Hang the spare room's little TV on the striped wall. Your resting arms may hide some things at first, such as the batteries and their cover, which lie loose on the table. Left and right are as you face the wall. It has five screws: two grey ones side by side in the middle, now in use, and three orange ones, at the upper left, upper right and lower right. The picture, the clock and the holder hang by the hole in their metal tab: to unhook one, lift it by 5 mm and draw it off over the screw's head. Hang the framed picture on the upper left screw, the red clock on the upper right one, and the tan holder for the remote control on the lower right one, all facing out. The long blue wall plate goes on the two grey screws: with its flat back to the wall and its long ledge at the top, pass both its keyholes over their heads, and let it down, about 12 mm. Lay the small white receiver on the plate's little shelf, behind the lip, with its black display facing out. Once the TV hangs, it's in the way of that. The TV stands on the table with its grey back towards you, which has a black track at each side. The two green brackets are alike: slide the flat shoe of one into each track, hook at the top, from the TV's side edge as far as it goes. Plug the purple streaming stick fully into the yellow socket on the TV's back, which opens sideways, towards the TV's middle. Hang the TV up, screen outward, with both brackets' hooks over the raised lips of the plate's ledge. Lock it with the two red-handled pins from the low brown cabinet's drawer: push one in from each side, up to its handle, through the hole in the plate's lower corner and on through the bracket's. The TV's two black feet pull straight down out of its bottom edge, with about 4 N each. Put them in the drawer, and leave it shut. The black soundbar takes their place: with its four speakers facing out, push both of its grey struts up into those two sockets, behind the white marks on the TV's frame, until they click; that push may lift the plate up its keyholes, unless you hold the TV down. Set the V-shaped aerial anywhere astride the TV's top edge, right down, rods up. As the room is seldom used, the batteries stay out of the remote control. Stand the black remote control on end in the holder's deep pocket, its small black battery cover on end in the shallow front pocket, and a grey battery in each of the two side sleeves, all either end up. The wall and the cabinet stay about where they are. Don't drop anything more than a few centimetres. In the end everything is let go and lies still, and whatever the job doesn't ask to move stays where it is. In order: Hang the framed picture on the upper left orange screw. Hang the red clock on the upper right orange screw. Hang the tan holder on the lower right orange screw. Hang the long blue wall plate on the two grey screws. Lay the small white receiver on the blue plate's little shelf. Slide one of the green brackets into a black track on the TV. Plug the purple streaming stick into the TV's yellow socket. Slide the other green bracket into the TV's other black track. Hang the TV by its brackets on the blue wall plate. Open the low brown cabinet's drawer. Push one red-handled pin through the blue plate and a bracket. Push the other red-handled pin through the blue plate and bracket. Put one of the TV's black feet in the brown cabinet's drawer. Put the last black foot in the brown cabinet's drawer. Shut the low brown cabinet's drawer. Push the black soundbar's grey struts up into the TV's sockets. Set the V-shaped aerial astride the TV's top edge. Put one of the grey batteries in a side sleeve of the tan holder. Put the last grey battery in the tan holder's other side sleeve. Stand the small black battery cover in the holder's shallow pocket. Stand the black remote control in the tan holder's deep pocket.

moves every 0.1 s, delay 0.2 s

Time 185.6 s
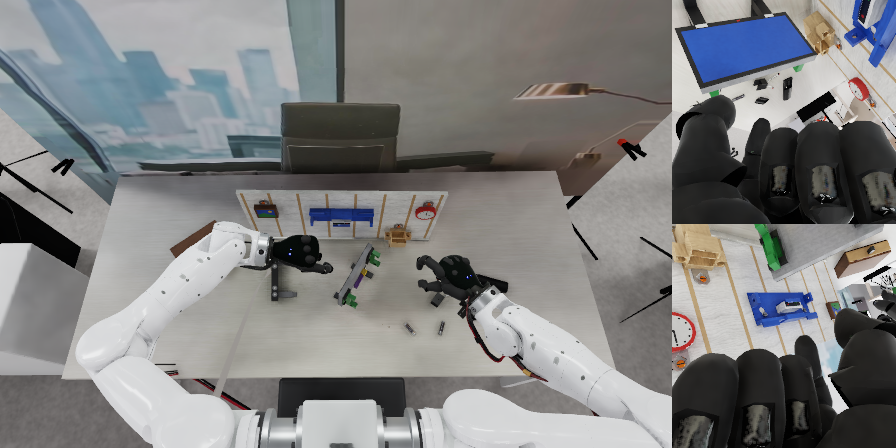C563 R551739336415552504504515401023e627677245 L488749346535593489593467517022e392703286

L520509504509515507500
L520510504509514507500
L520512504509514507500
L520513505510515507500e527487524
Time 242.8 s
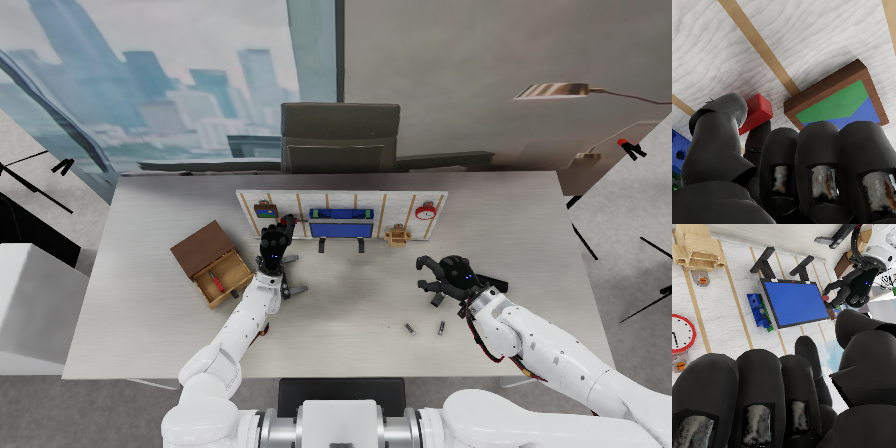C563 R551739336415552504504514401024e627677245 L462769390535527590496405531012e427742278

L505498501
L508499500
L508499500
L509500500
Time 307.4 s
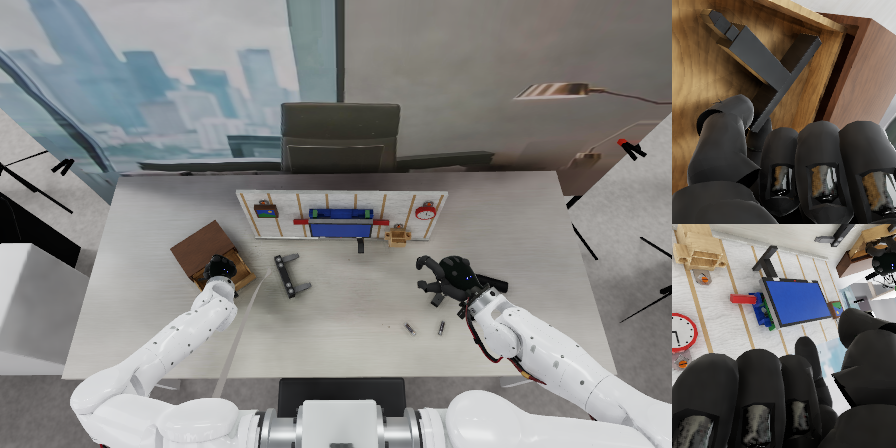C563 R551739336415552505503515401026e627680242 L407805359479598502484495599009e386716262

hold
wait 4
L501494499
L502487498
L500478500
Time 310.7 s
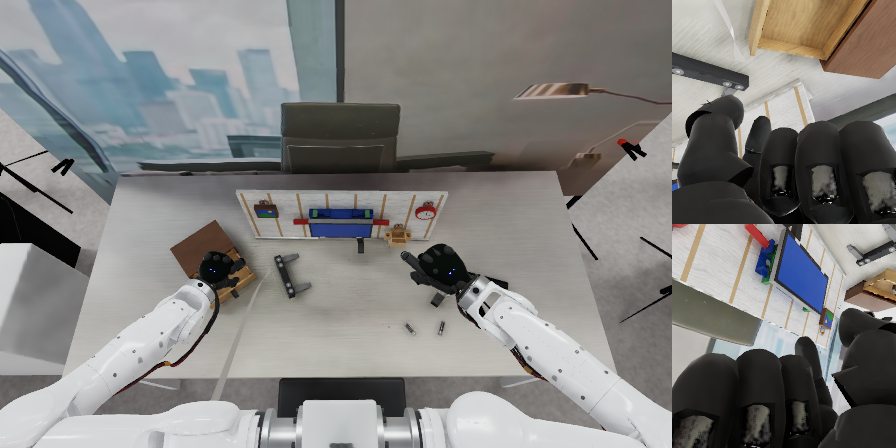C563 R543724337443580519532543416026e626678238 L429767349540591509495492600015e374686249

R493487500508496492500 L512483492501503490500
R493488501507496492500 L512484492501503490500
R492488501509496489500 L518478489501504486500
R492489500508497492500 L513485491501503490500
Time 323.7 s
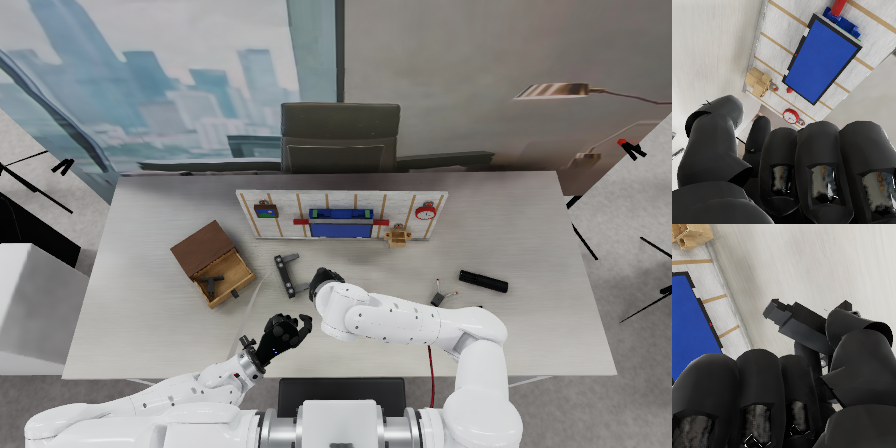C563 R495751325522595479535472410016e575727298 L476765312532574559564437544015e377702246

R483494503490513507490e492482515 L512494494509501514500
R484496507491513507490 L509494499508501514500
R486501511491513507490 L506491504508501514500
R486505512489513508490e496494505 L504490509509501515500
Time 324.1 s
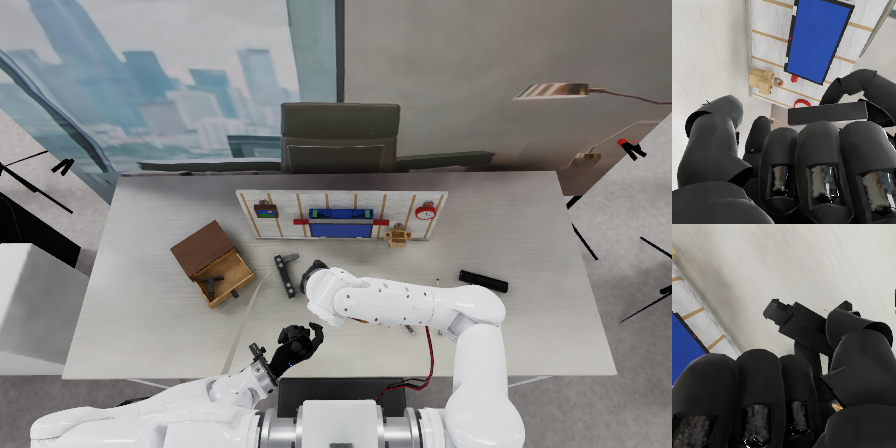C563 R488749326506593463520462410016e572719305 L480764310518570569577446534015e378704245

R490509511491510506490e500491506 L503488512509501515500
R496508516495508503490 L502488513509500515500
R498505509497505502490 L503488513509500515500
R498500503e504488506 L503489511508500513500
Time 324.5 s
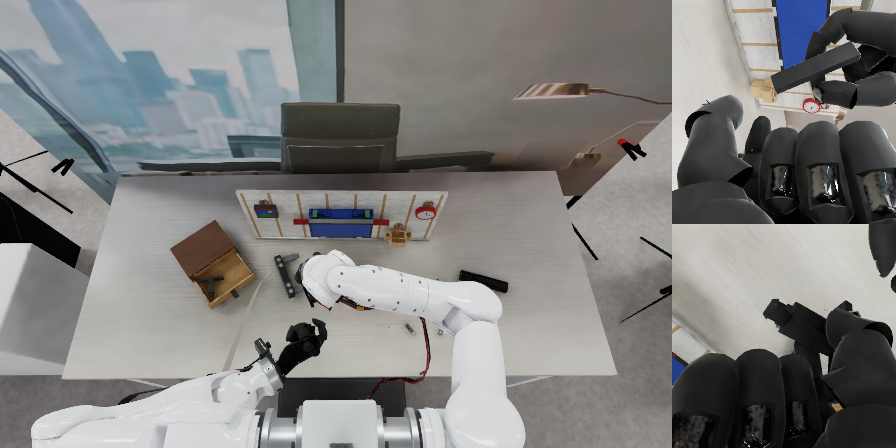C563 R484751329493587452512453413016e571718307 L481761313505565576587460528015e378704245

Re506482509 L502491508506500508500
R503498505 L502493507505501507500
R502499504 L501494507504501508500
L501492508505500507500
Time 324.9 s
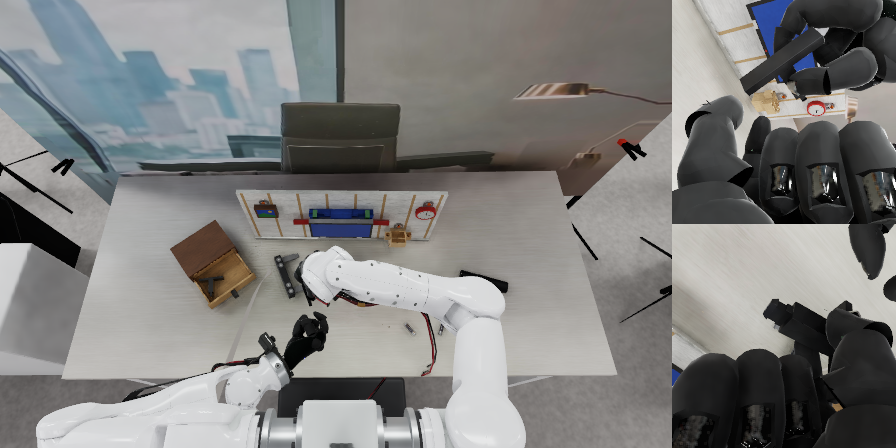C563 R483752331490586450510451413016e572714308 L482758317494556582594475524015e379707246

Re505483507 L502493506504500506500
Re505480508 L502494505504500506500
R503498505 L502493507505500507500
L501495505503500504500
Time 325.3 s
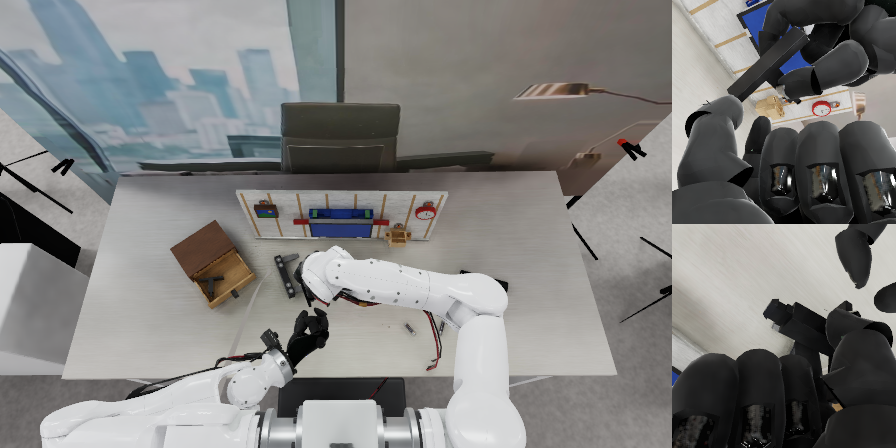C563 R483752331490586451510451413016e573712309 L482757319488550586596484523015e380708247

L501496502
Re502490504 L500498501
Re502491503
hold
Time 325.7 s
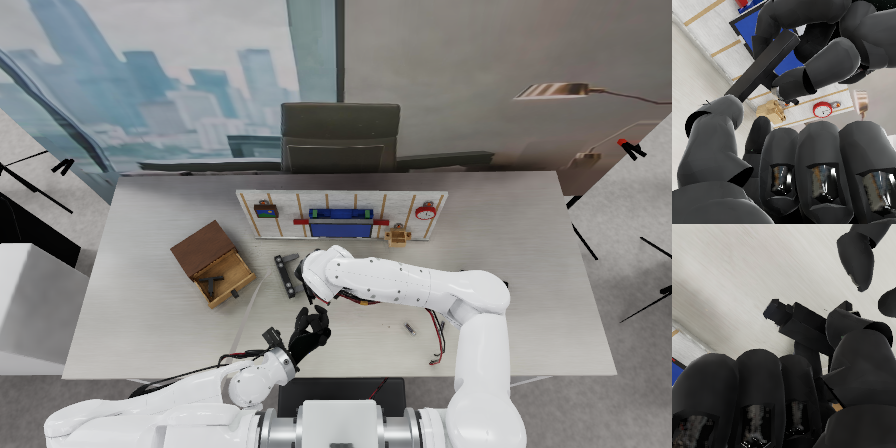C563 R483752331490586450510451413016e573710310 L482756320486548587597487523015e380710248

hold
hold
hold
hold
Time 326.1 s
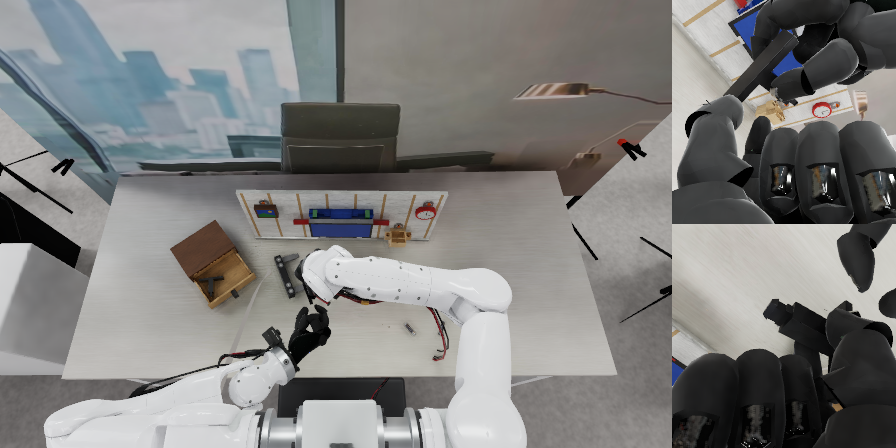C563 R483752331490586451510451413016e574708311 L482756320486548587597487522015e380710248

hold
hold
L500504504500499502500
L499508508501498503500
L499506507
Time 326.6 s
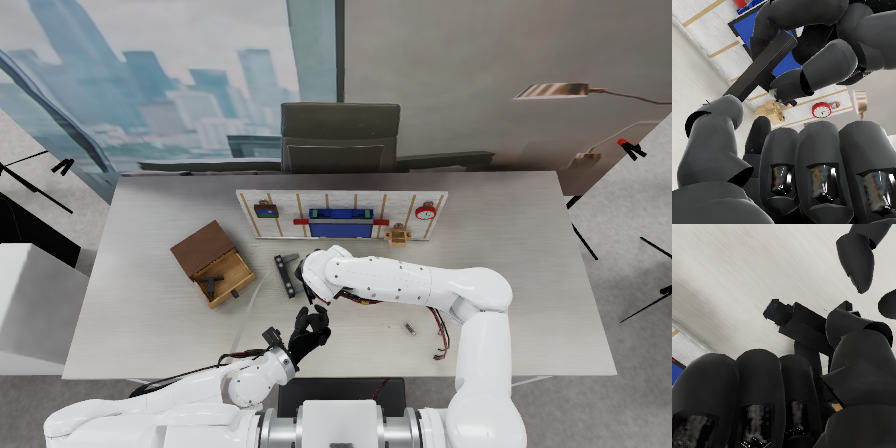C563 R483752331490586451510451413016e574708311 L482756321485548587597488523015e381710248

L499507506
L500507506
L500507506
L500505504500499500500
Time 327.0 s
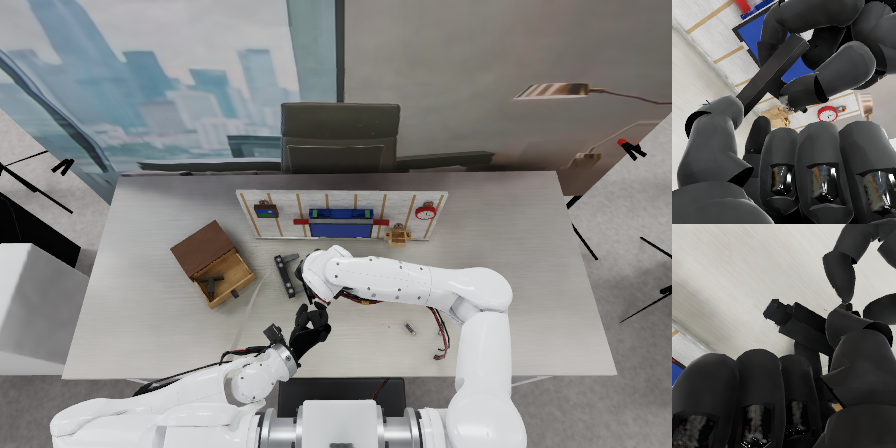C563 R483752331490586451510451413016e574708311 L481758324483546587596489524015e382712248

L500505504
L500506504
L500506505
L501505505
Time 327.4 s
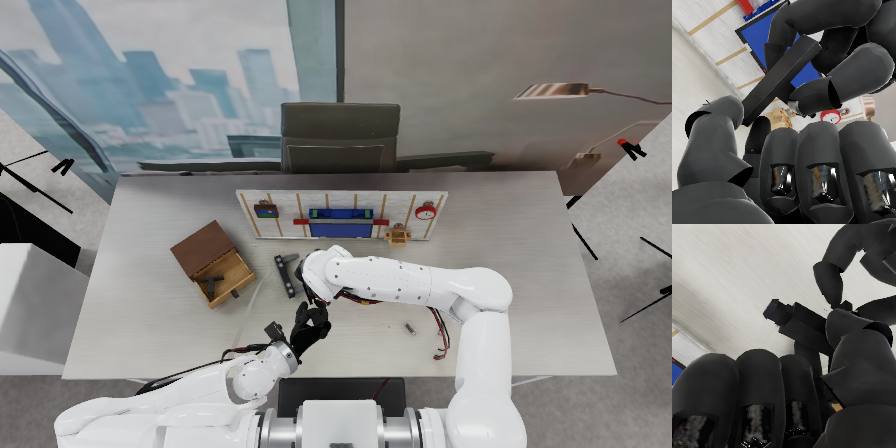C563 R483752331490586451510451413016e574708311 L481760325483546587596489525015e382714249

L501503503
hold
hold
hold
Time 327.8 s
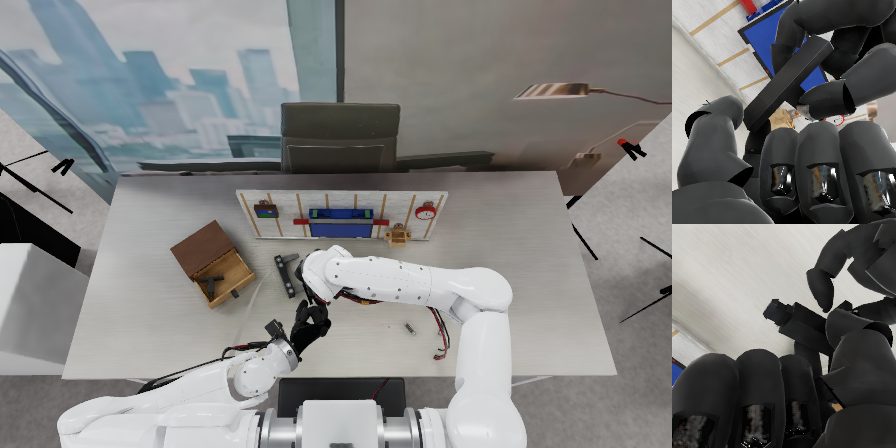C563 R483752331490586451510451413016e574708311 L481761327482546587596489525015e383715249

L500500499500500500484
L500500500500500500484
hold
hold
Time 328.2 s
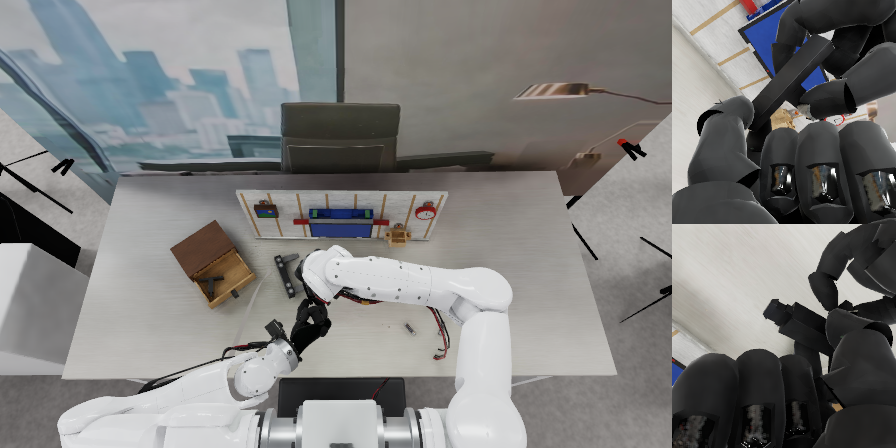C563 R483752331490586451510451413016e574708311 L481761327483546587596489525006e383715249

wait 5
R500500500500500500515
R500500500500500500515
R500500500500500500512
hold
hold
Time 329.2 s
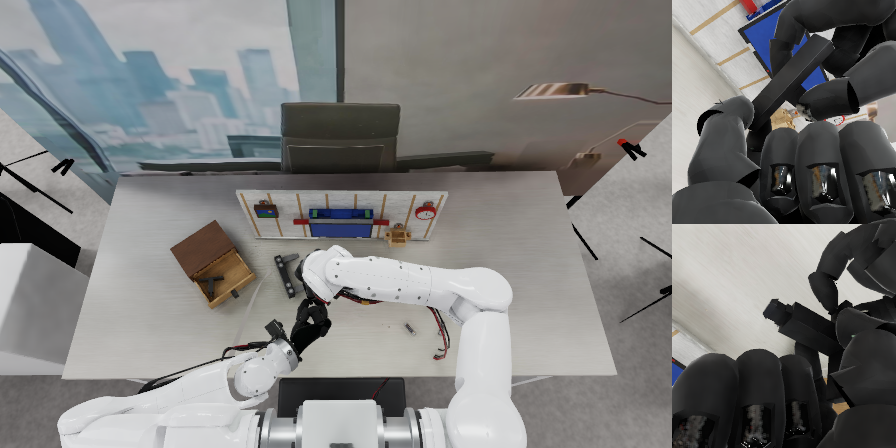C563 R483752331490586451510451413025e574708311 L481761327483546587596489525006e383715249

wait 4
R501494504
R502487507
R503478513
R503474516e501476508
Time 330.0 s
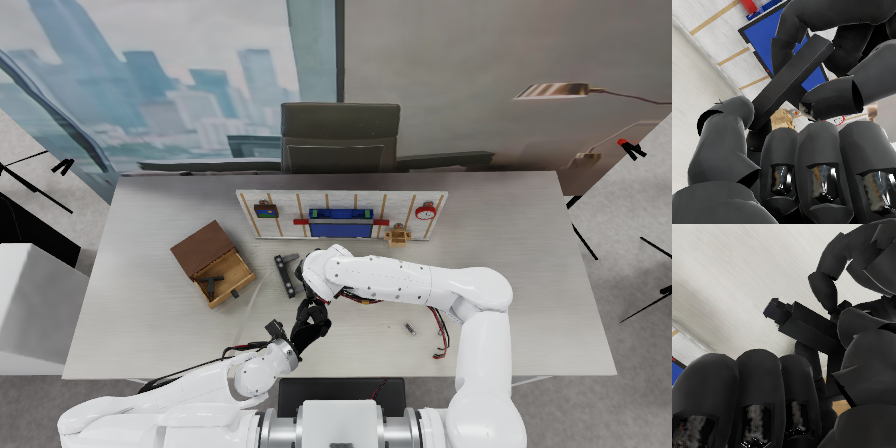C563 R484750332490586450510451413026e574706311 L481761327483546587596489525006e383715249

R501483512e501480506
R502493509
R502500502
hold
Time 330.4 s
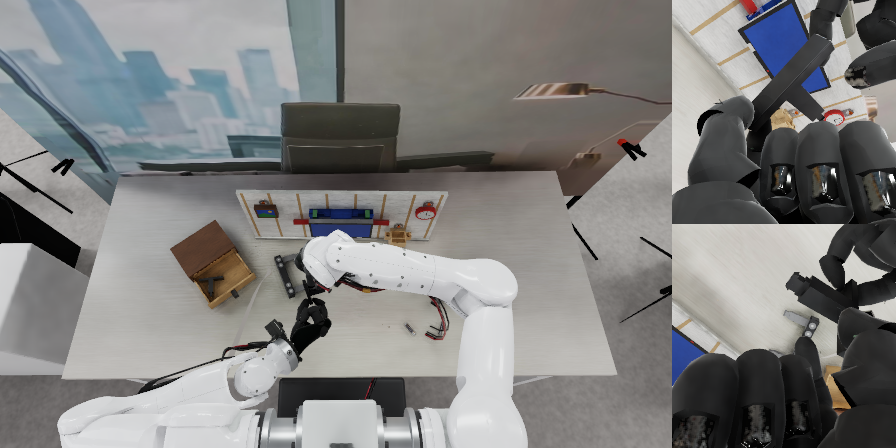C563 R484743336490586451510451413026e575701313 L481761327483546587596489525006e383715249

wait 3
R512499500502501504500 L493503503497498498497
R523499500505502509500 L486506506494495496497
R533499500507503512500 L478509511492493495497
R539500499507504513500 L474511513491492494497
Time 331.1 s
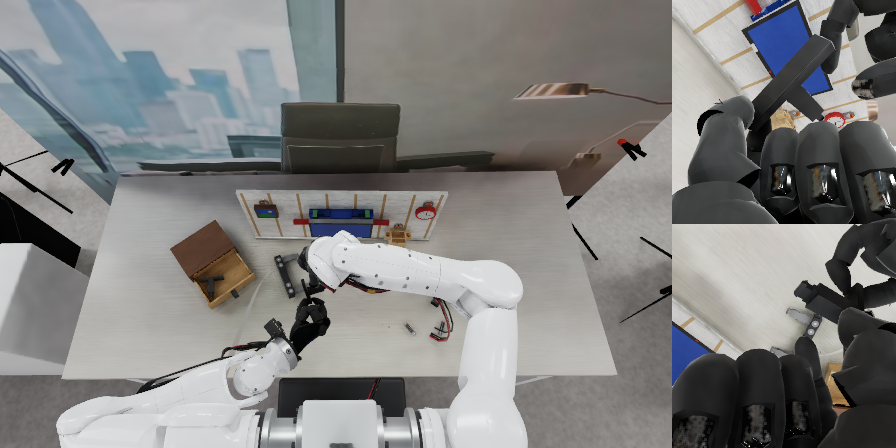C563 R488743336484587454512456411026e581703309 L479763328482551584595487529006e382714249

R529501498504503508500 L481508510495495497497
R529502498504503508500 L480508510494494497497
R532499499507503512500 L474512511490492493497
R530502498505504509500 L479508510494494496497
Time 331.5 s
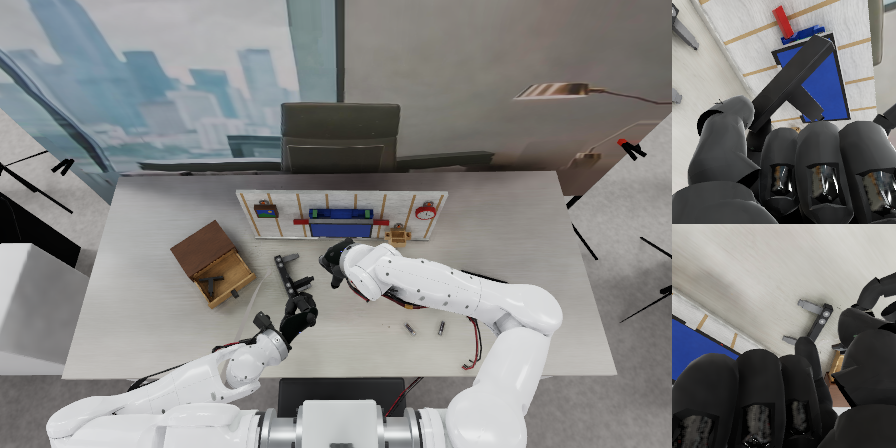C563 R499742336469588463516466407026e599707297 L471766332478562575590483540006e381710249

R531503498505504508500 L478508511494493497497
R534500498507503512500 L474511512490491493497
R530502498504504508500 L478508511493494496497
R532505498504504507500 L478507512494494496497
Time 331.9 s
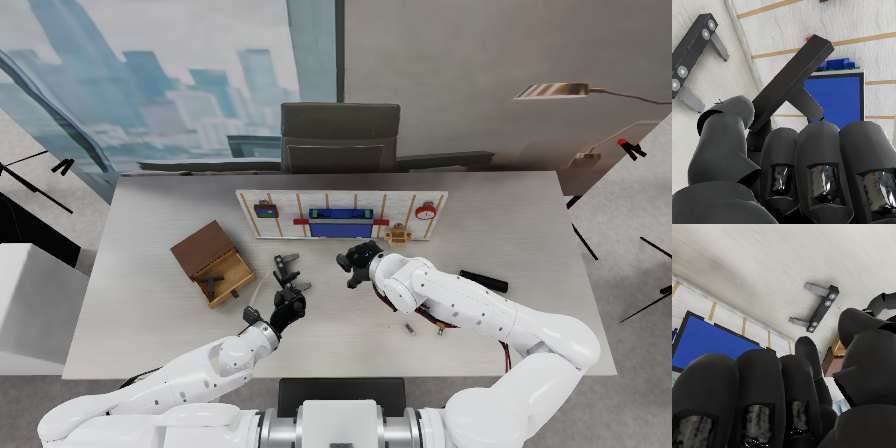C563 R509741337455585472517477404026e611707283 L463770335477572566584481550006e379708249

R533500498507503511500 L474510513491492494497
R531504498504504507500 L478507512494494496497
R532505497504504507500 L478507512494494496497
R534501498506503511500 L474511513490492494497
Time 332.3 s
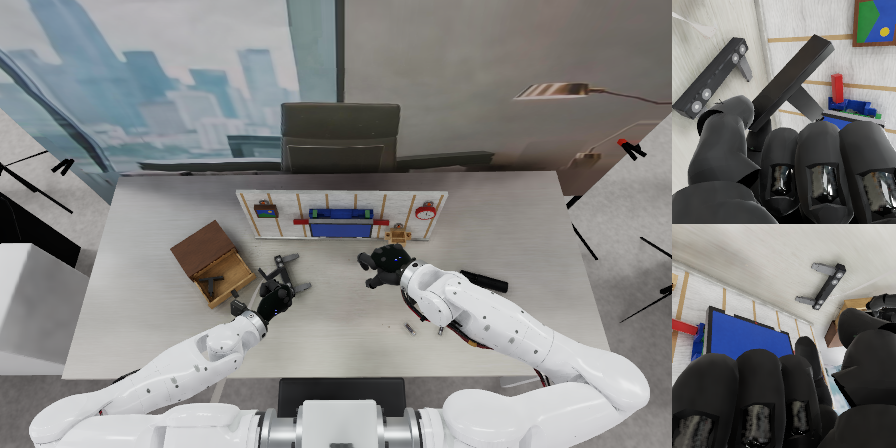C563 R520740337441579481515488402026e622700265 L454774340478581554577481561006e378705249

R531505498503503506500 L478507512494494496497
R533506499504504506500 L478506513494493496497
R534502498507504511500 L474511513490491493497
R531507498503504507500 L478507512494494496497
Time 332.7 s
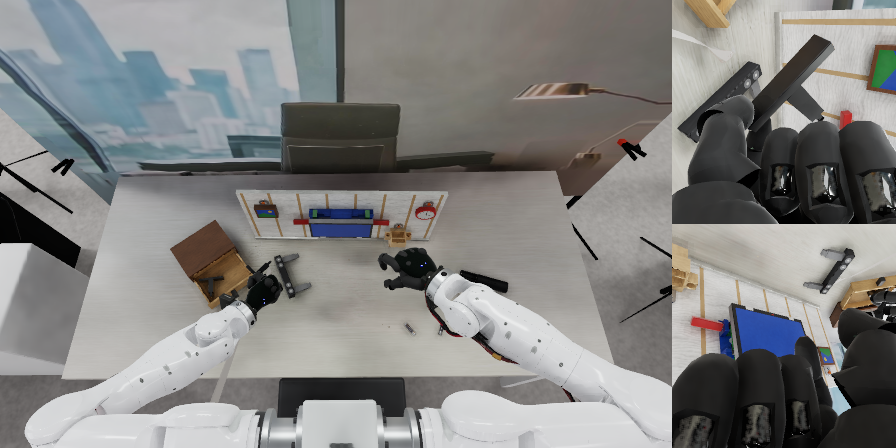C563 R532738337428569491513501401026e626686253 L445778344481590540568482571006e378703250

R530507498503503507500 L477507513494494496497
R532501499506503511500 L473511514489491493497
R525505499503503506500 L479507512494494496497
R519505499502502503500 L480506512494494496497
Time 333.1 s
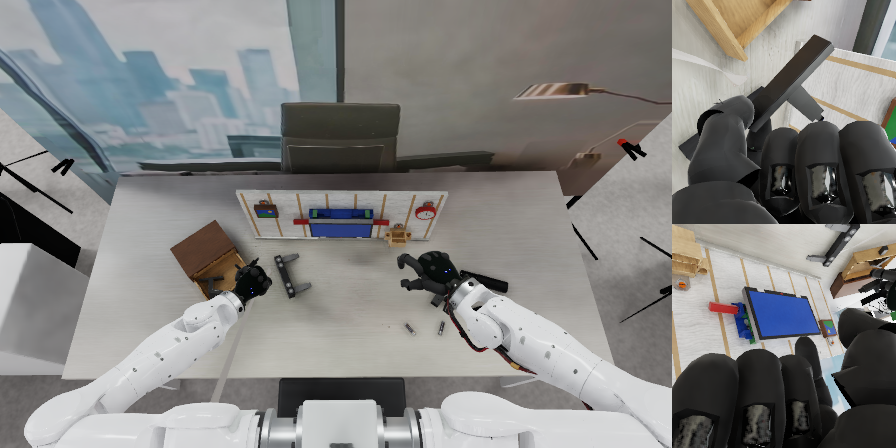C563 R542738336419559499508509401026e627679248 L437782348485595528559486579006e378703250

R518500499504502506500 L475511513490491493497
R515503499502502504500 L479506513494494496497
R506504498 L480506512494494495497
L478509511491492493497
